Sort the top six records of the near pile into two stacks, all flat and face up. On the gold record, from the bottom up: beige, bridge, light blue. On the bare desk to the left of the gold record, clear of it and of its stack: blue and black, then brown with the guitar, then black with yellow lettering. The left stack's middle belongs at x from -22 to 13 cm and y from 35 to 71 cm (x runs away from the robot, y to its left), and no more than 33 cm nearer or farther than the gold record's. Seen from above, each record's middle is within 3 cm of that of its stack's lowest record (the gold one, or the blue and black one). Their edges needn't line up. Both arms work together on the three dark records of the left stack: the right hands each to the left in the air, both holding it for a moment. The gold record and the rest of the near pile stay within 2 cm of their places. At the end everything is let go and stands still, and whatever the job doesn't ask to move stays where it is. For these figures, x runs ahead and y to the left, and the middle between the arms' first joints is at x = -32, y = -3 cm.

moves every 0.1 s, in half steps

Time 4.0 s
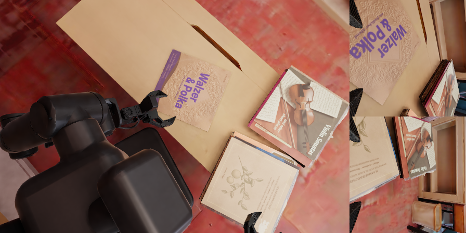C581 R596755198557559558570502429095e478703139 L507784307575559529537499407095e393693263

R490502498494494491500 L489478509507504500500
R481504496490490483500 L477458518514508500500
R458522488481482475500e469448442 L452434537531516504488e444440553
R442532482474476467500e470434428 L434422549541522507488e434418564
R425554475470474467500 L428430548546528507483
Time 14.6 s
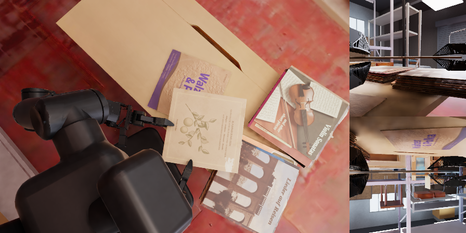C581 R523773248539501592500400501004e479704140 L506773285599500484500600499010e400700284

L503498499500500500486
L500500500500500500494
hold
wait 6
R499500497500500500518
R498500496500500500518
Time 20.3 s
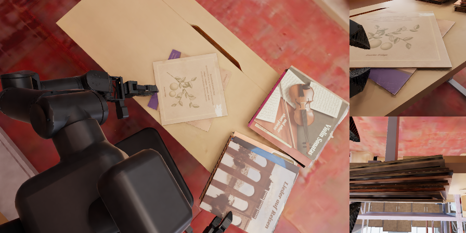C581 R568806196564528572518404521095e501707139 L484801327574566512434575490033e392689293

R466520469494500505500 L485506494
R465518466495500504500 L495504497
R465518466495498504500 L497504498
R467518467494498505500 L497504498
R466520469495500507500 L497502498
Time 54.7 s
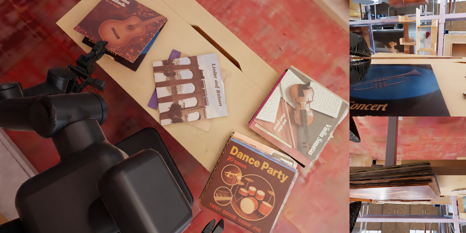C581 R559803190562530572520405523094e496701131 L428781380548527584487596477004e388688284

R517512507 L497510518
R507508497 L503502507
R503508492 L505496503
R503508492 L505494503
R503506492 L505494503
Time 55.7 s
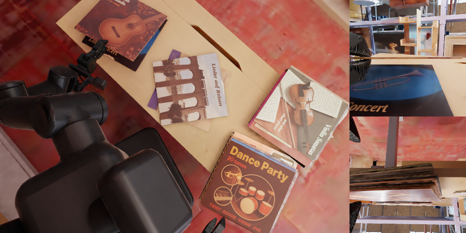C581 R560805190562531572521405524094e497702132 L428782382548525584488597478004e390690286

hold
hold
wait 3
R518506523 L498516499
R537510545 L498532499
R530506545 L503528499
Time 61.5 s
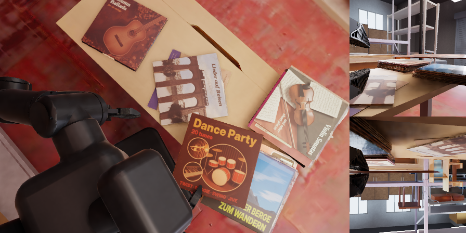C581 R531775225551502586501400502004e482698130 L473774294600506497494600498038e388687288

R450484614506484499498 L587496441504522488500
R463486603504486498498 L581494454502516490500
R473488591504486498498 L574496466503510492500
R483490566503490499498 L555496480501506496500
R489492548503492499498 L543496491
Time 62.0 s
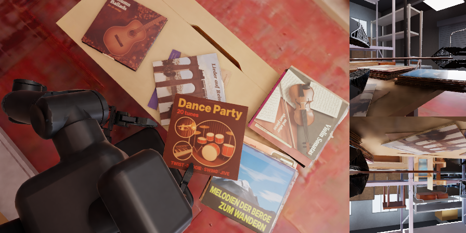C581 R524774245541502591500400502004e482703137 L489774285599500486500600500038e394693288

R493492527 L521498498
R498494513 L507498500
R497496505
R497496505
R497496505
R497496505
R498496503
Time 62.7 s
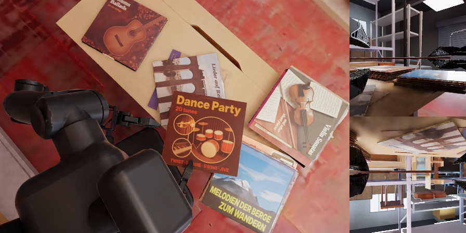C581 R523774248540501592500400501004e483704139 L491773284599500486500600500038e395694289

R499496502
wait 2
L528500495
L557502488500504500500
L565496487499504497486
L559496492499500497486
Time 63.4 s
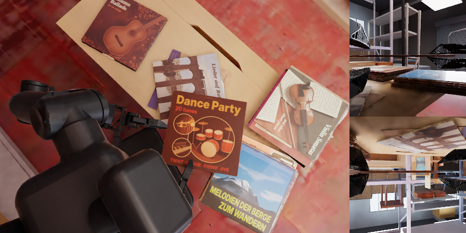C581 R523773248539500592500400500004e483704139 L501774283599500484500600500032e398697289

L539498493500500500475
L526496494500500500482
L511498498500500500478
L506498499500500500485
L503500499500500500493
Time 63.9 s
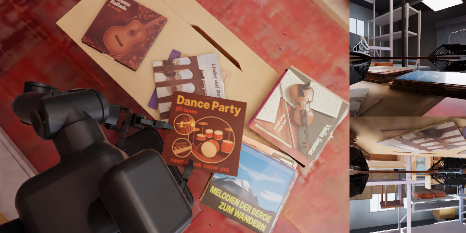C581 R523773248540501592500400501004e483704139 L505773282599500484500600499004e399698288

hold
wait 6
R497500501500500500517
R497500498500500500518
R482502466500500500532 L484500523500496500497
R472506435499500502524 L470496543500492500497
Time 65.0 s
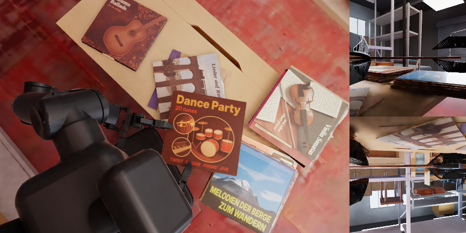C581 R521771245539498592499400498028e482703137 L504774284599500486499600499004e399698288

R492514409493510503518 L443498579499482504497
R520512402491518503508 L426494597498476503497
R534512405489518505508 L418494604498472506497
R543514406489516505506 L418494601497468508497
R551516409488514504509 L417490598498466506497
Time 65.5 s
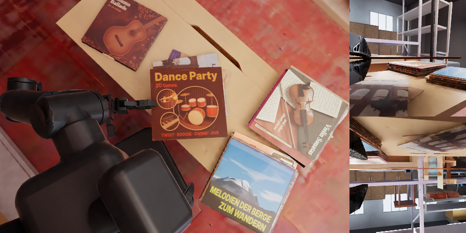C581 R525772226549502587502400501044e480696128 L488774307600506508495600496004e392691289

R552520412487514505507 L417490598498466506497
R552526412488514506511 L418490601498464506497
R552530414488512506509 L417490598497462508497
R554538416485512507513 L416492597497462508497
R555542417485512507510 L416492597498462506497
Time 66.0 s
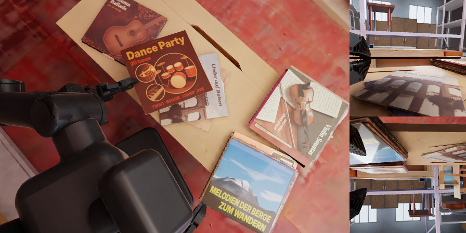C581 R538776205558511580508401508060e483691122 L465773335589514543489599490004e385683286

R553552420485510507515 L416494600498460506497
R555558424485510507511 L416494600497460508497
R557564435485510507516 L417496598497460508497
R556572444484508509512 L419496599500460507497
R556580461484508509516 L419502599500460507497
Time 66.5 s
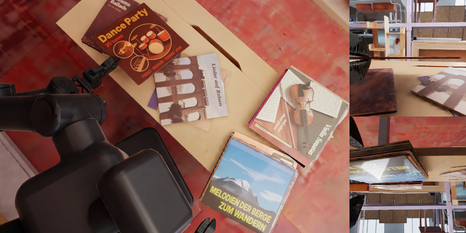C581 R549791190562524575516403517081e489694123 L443775361566523572486597482004e384682282

R556584475485506507512 L420506601498462506497
R549572500488504506512 L436512589499470504497
R549558514491504503507 L449516577502476504497
R538536519496504502500 L468518553502486501497
R530524516 L483516539503494499497
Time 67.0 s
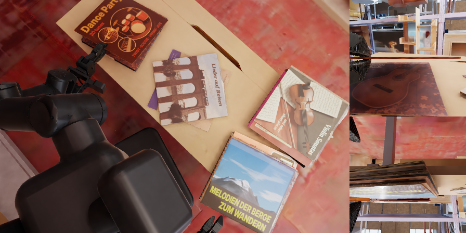C581 R558804193563529572520404522094e495702132 L428781378547527584486596477004e387686284

R518514503 L497506522
R509510494 L503496509
R505510489 L505492503
R505510489 L502492504
R505508489 L502492504
R504508488 L502492504
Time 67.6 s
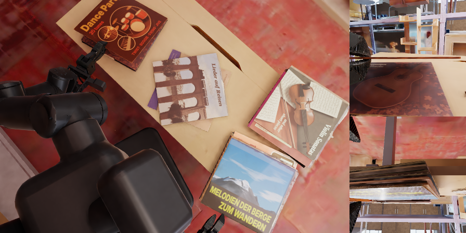C581 R560805194563530572520405522094e496703134 L428781380547527584486596477004e388688285

R504506491 L502494504
R503504492 L502496501
R503502495
hold
hold
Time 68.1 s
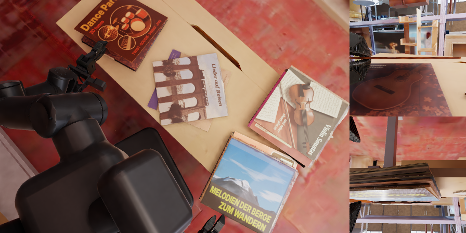C581 R560806193563531571521405523094e496703134 L428781380547526584487597478004e388688285

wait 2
R520506521 L500518500
R539512542 L500534500
R544510555 L503538499
R538510553 L506532502
R521512536 L503536499489500505514
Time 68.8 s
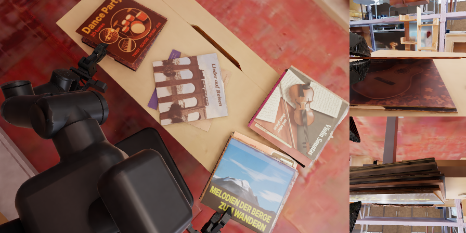C581 R568809201564531570521405523094e501707140 L428788380547527584486596476005e393692288

R511512522 L502542497479500512509
R500514510 L499540494475500515516
R498512506 L497538493473500515511
R490514498 L496534492473502515515
R482518490 L494532491473502515510
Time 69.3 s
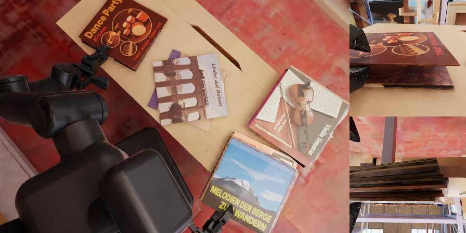C581 R570810203564528571519404521095e504709145 L427798379542552574475585454025e390688290

R475518483 L492526487473500515510
R470516477495498504500 L492516487474500516506
R463518472494498505500 L489506480483502510505
R463518469494498505500 L485500475492502504500
R463516469495498504500 L476502464
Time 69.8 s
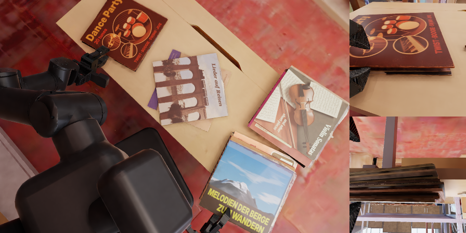C581 R567810199564528571518404521095e503709143 L425800375537566565468575443033e386682292

R463518469495498504500 L474498460
R470518477497498505500 L481500472
R472518478495498507500 L490504486
R468518473494498505500 L496504495
R463518469494500505500 L496504495
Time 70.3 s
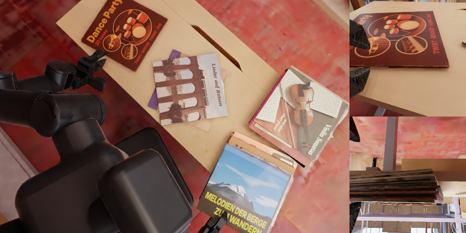C581 R564810195564528571518404521095e502708142 L423800371537566565468575442033e384681290

R464518471495500504500 L496504495
R470518477497498505500 L496504495
R476512486495498507500 L496504495
R480506491494498505500 L498504496
R481500492495498504500
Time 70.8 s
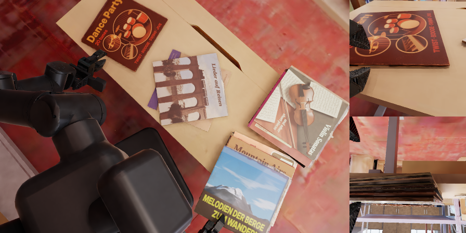C581 R561810192564530571519405523095e500707139 L423800370537567565467575442033e384681289

R485496494
R491492499
R497492501
R497496501
hold
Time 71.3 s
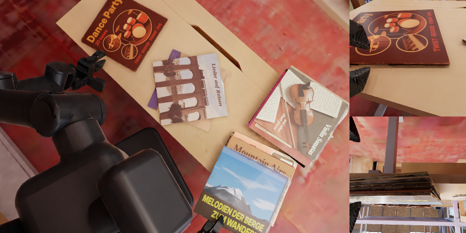C581 R559809192563531571520405524095e498705136 L422800370537567565467575442033e384680289

hold
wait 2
R490484490503500499481 L498480492505504496500
R482470480504500498481 L496462481510510492500
R482470477502500497464 L499448456514518487500
R487472486505500496472 L506440439516526484500
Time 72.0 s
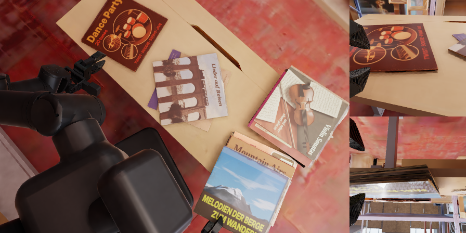C581 R557803189564528572518404521067e495702132 L425791365549557566468582453033e381676287

R493472495509500494463 L515448425514528483500
R497474498507500493474 L521458420511530484500
R497476498507500493463 L532466415510530482505
R497474501507500493474 L538470417510532482505
R500476500506500495468 L546476415510532482500
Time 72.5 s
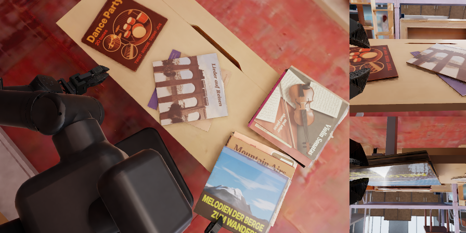C581 R556797189565519573512402515017e494701130 L434780344575539554472592472037e379673286

R499474502506500495478 L548480417509532484500
R497460505510498492489 L558482416507532483500
R490454508509498494492 L560484417507532483500
R469444534510494492495 L564486418507532483500
R447436558510490492500 L565488421507532483500
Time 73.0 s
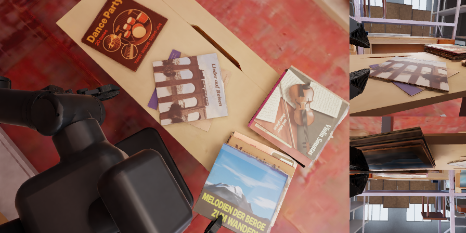C581 R553785193564509576505400507004e491698127 L449776321592523531481597486038e381677287

R434440581510488492500 L568490423506530485500
R432454587509488494500 L570492424507530486500
R431468596508488498498 L574490425506528485500
R436474599506486499498 L576490429506528485500
R439476602506486499498 L578492430506526485500
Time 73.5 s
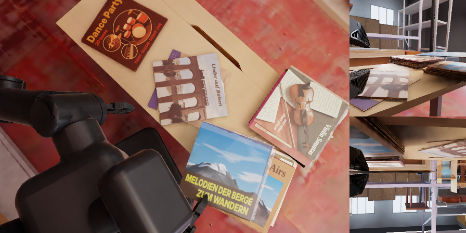C581 R537776216555503583501400503004e484697128 L466774301599510506490599496038e386684288

R443480604506486499498 L581494432505526486500
R446482609506484499498 L586494436504524488500
R452484611504484498498 L587494441504520488500
R465486600504486498498 L581494454502514490500
R475488589504486498498 L574494466500510493500
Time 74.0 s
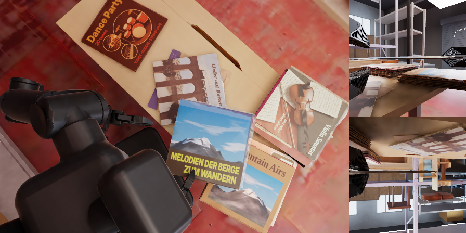C581 R525774240544502590500400502004e482702135 L486774286599502488498600499038e393692289

R483490566504490498498 L557494481501506496500
R489492548503492499498 L541496490
R495496525 L521498495
R498494510 L507496497
R498494506
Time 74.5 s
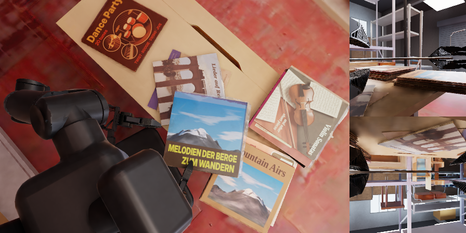C581 R523774248540502592500400502004e483704138 L493773284599500486500600500038e395694289

R497494505
R497494505
R497494505
R499494504
R501496503
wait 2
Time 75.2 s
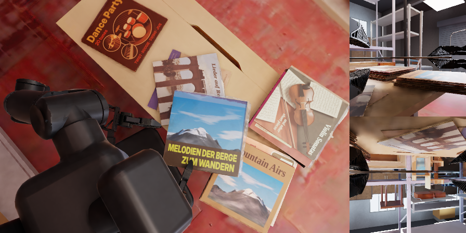C581 R523773248540501592500400501004e483704139 L493773284599500486500600500038e395694289

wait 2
L528500495500502500500
L556500490500504500500
L567496491499504497486
L561496493499502497486
L542496495498500499475
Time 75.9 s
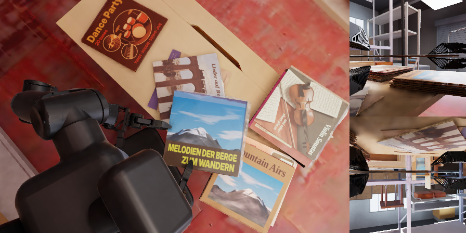C581 R523773248540501592500400501004e483704139 L504774282599501484499600500025e399698289

L528496495498500499482
L514498497498500499478
L507498500501500498486
L502500501500500500493
hold
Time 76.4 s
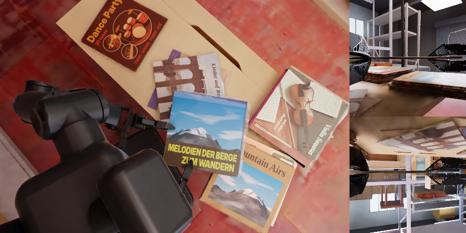C581 R523773248540501592500400501004e483704138 L507773281599500484500600499004e400698289

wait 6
R498500499500500500517
R497500498500500500517
R484500467500500500532 L488496524501498498497
R471504433500500500524 L475492546501496498497
R485512417496502502527 L462496586501488503497
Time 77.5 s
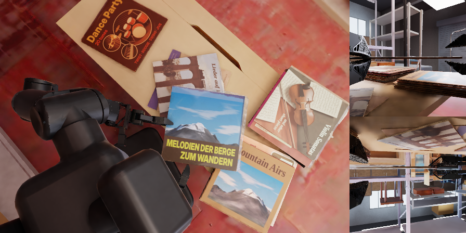C581 R520772241539498592499400498036e482702135 L504773288599501487499600499004e399697291

R504514417494502501517 L457498611499482504497
R512508430497500501518 L459502625502478508497
R511510439496500502511 L467504625502476511497
R507510454496502502510 L473510615501476516497
R505508465497502501506 L476516608499476519497
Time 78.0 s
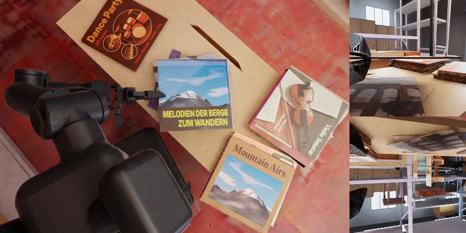C581 R521772228540499592500400499056e484697128 L496776317599511506489599499004e396692297

R504508481 L486516573499484519497
R504510488 L495514543500490517497
R502508494 L500514514498494513497
R502508494 L502516504499498509497
R502508494 L501522498
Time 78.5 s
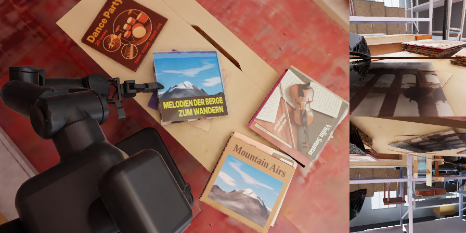C581 R521772226540499592499400499060e484697128 L494782328595526515474596496004e394690298

R502508494 L503528499
R503506495 L504524498
R502504497 L506518499
L501524498498500510514
L497536498497500522509
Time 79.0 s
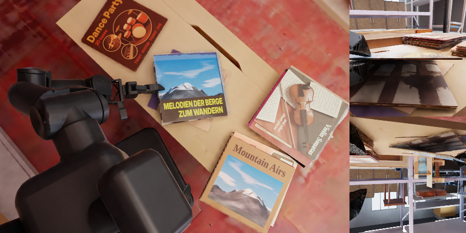C581 R522773226540500592500400500060e484697128 L494790328594532515468595495009e397693298

L494536498496500527515
L494534498495500528511
L492528497495500528515
L492526497497502529510
L489518495497502529510
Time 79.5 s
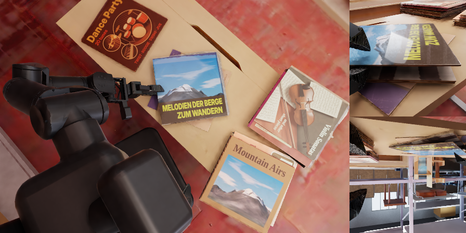C581 R522773226540500592500400500060e484697128 L491800327581558513443582491028e395690300

L488510496496500527506
L482502495496500517505
L476496493497500508500
L462496491
L457494492
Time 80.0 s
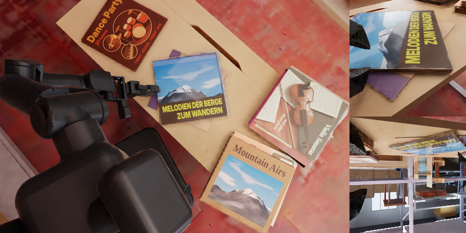C581 R522773226540500592500400500060e484697128 L486800326574567511434575490033e392684302

L461470493500500500515
L470446494502500501515
L471426492500502500527
L467418492499502502520
L471436492501500503525
